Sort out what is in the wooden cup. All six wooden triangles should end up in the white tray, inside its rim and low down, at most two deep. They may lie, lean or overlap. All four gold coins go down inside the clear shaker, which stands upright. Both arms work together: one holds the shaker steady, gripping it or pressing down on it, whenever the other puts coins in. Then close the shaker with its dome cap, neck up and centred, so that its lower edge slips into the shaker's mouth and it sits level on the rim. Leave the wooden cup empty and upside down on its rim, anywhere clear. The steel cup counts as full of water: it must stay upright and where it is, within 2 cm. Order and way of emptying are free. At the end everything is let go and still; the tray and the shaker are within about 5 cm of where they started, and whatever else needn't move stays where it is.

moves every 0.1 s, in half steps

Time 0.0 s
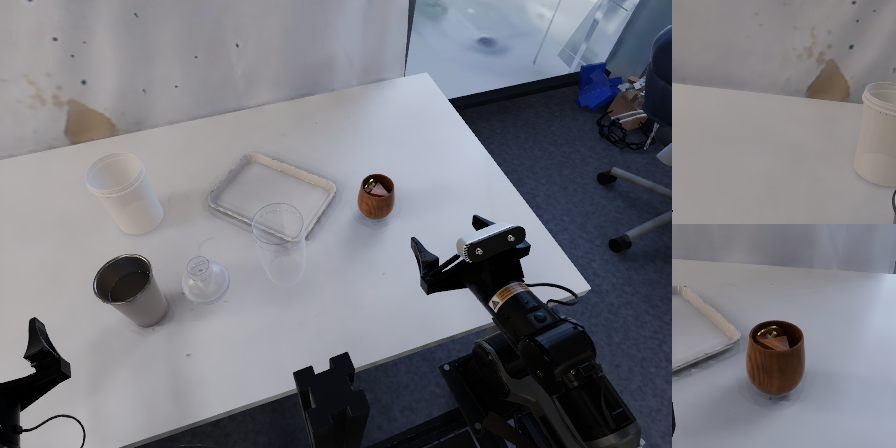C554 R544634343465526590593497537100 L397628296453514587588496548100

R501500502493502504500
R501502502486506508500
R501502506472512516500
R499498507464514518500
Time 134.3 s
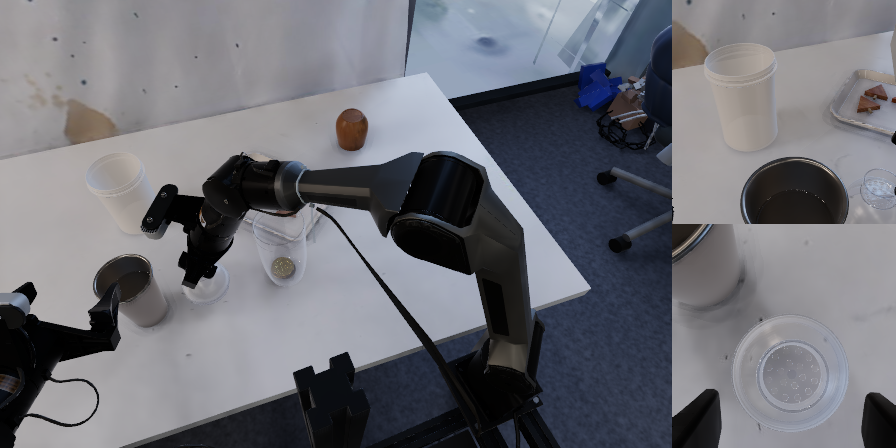C554 R445653343458590510522499598060 L417625313496535594600505503099

R491530505
R489536504
R490530503
R489526501
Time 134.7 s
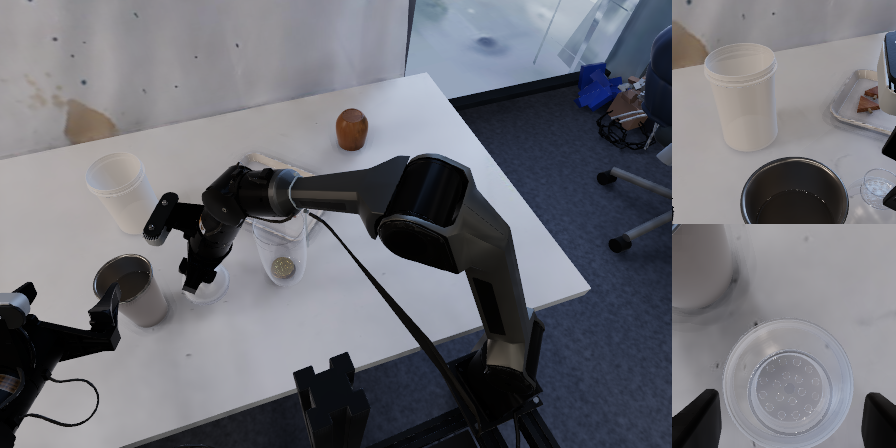C554 R444658344458590510522499598060 L417625313496535594600505503099

R489520501
R489518501
R489514501
R489508501
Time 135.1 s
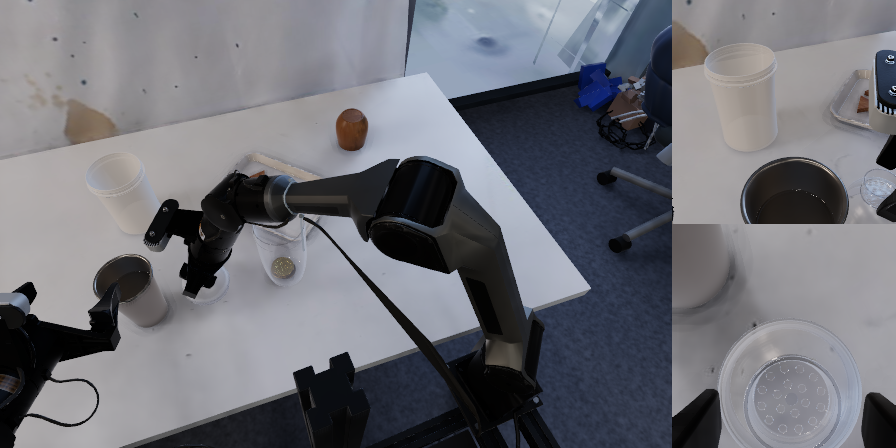C554 R443662344459591510522499598060 L417625313496535594600505503099

R489506501
R488506502
R489504504
R489498504
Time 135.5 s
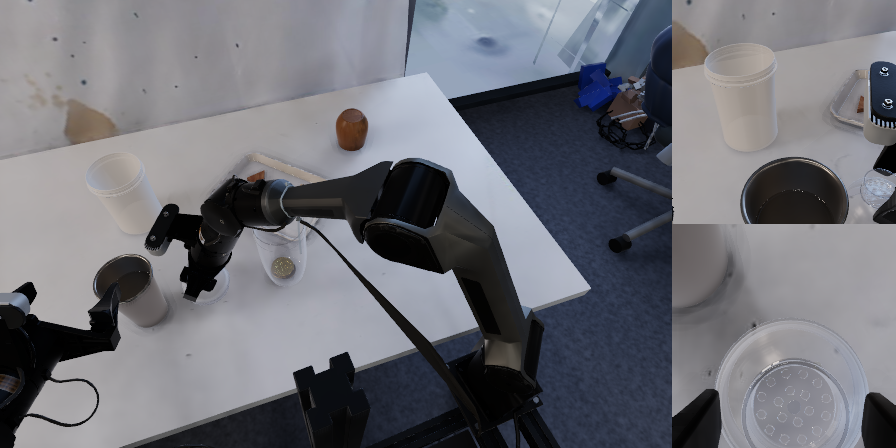C554 R443665344460591509522500598060 L417625313496535594600505503099

R490492503
R490488503
R490488503
R490488503500500504466
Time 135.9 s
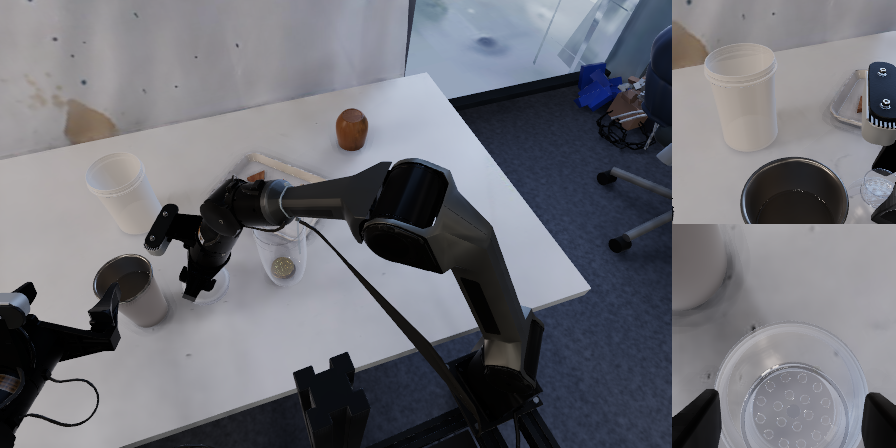C554 R442665344459591510522499598053 L417625313496535594600505503099

R492490502499500503466
R497494502501500502479
R498498501500500500487
R501500502500500500487
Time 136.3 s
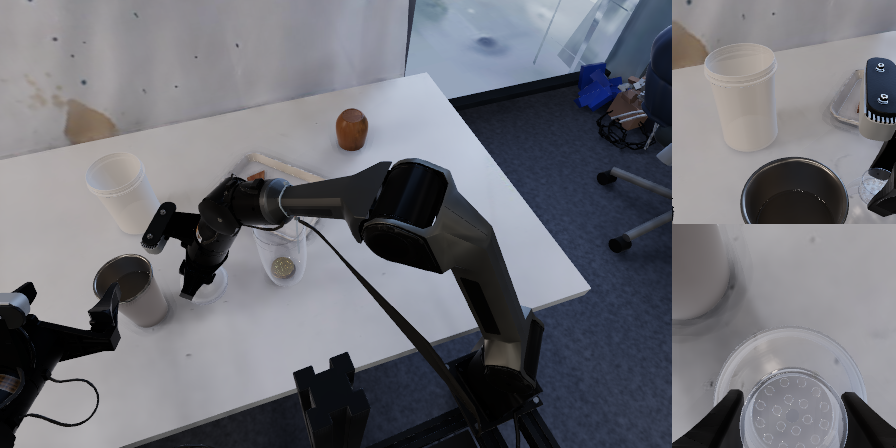C554 R441664344458590509521500598039 L417625313496535594600505503099

R501500502500500500487
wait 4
R502482499
R502464499
R506428499500504500490
R510396501502506503490
R521368504504512507490
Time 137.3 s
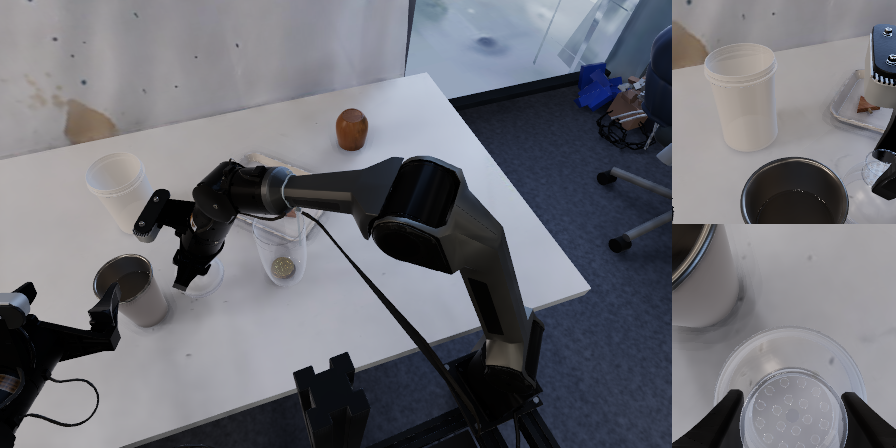C554 R441654344457590510523500597039 L417625313496535594600505503099

R531358506505516509490
R539356508505520509490
R542356509503522510490
R552372512503524510490
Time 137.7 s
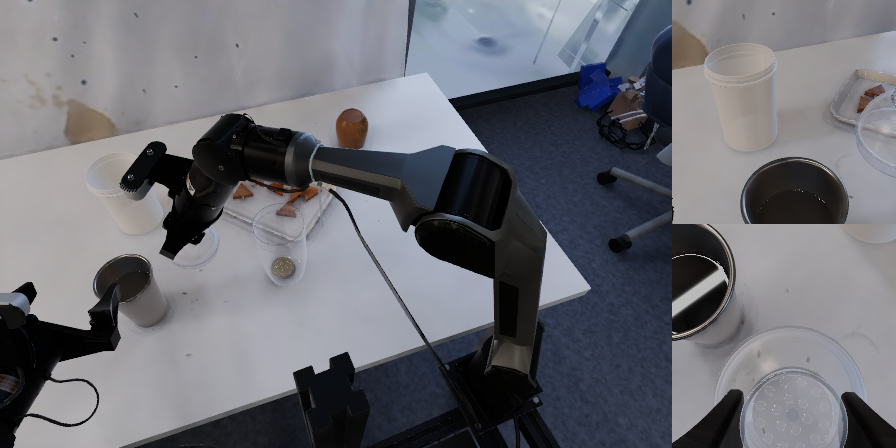C554 R445631345452586516532500595039 L417625313496535594600505503099

R563386515506526510490
R580422519505528509490
R590452521505526509490
R581482519503522505490
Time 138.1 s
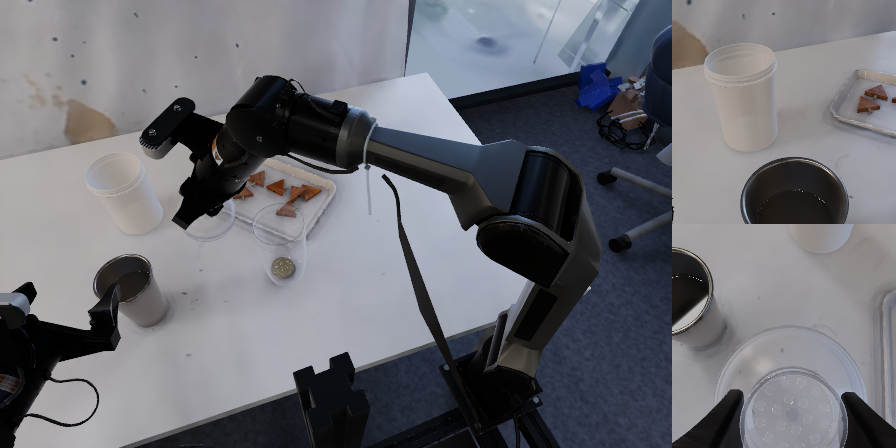C554 R457617347450583525544500590039 L417625313496535594600505503099

R578500520503516505490
R577504523503514505490
R564504519503510505490
R556504514503508505490
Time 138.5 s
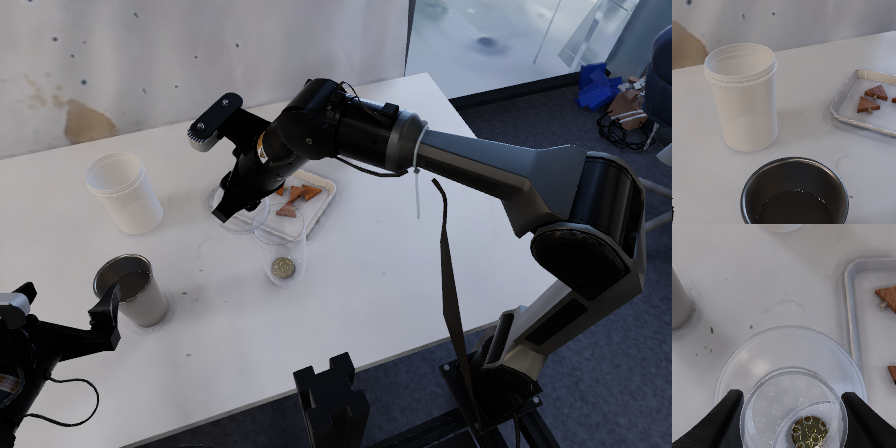C554 R468617349450582529550499587039 L417625313496535594600505503099

R550504511503506505490
R547504510502506503490
R542504509
R528502505
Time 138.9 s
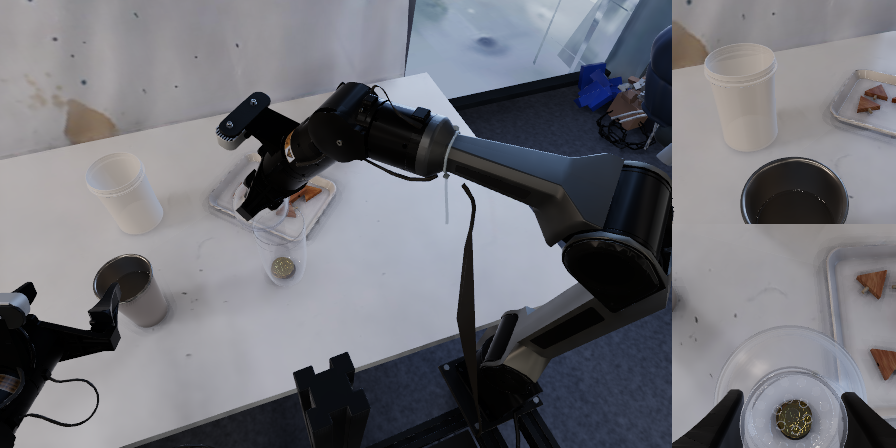C554 R475617351450581531552500585039 L417625313496535594600505503099

R521508504502502503490
R516510505
R517514506
R516512505
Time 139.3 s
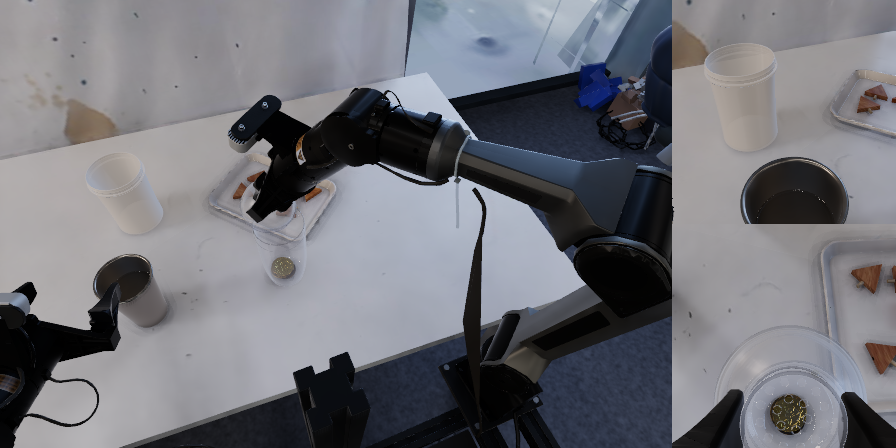C554 R478619351449580532553500585039 L417625313496535594600505503099

R514508504
R508510502
R505514502
R505512502
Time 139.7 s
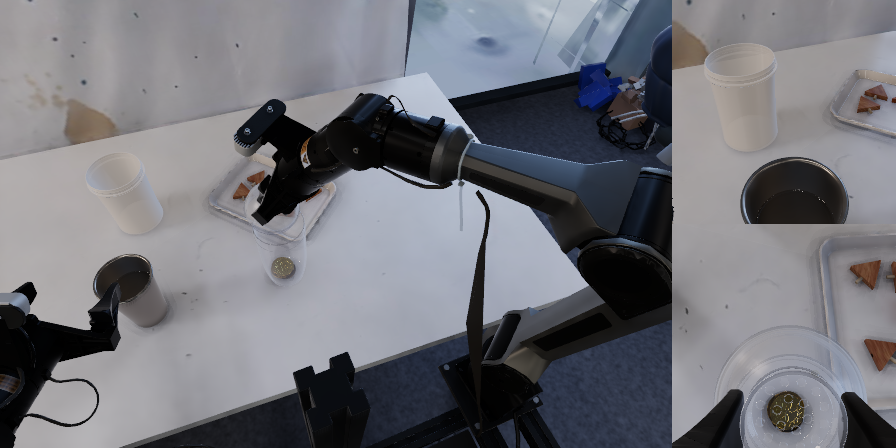C554 R479621352449580532553500585039 L417625313496535594600505503099

R505508502
R504502503
hold
hold
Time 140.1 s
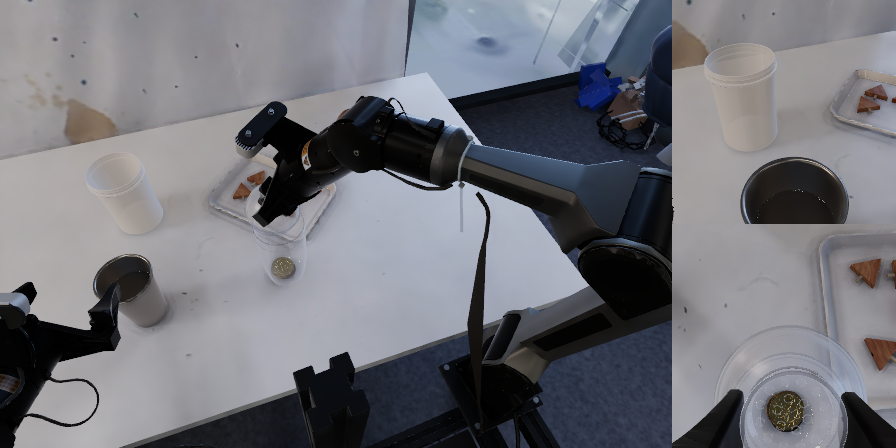C554 R479621352449580532553500585039 L417625313496535594600505503099

hold
hold
hold
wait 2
R500506500500502500490
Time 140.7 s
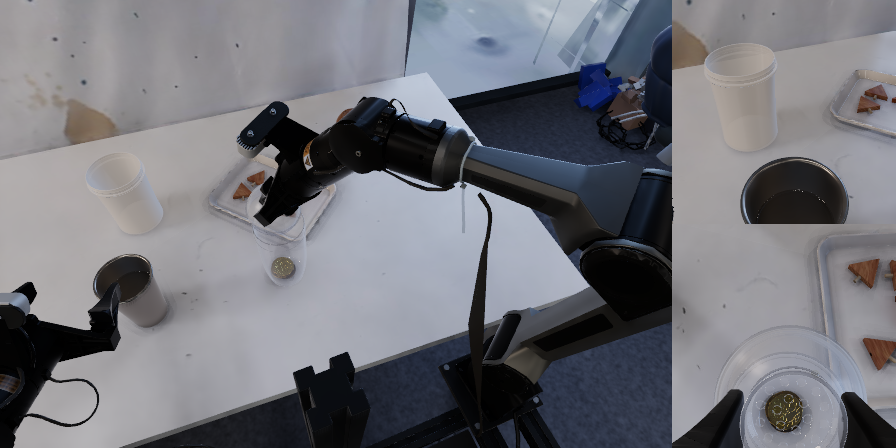C554 R479621352449580532553500585039 L417625313496535594600505503099

R499512498
R501520497
R501526497
R503520494
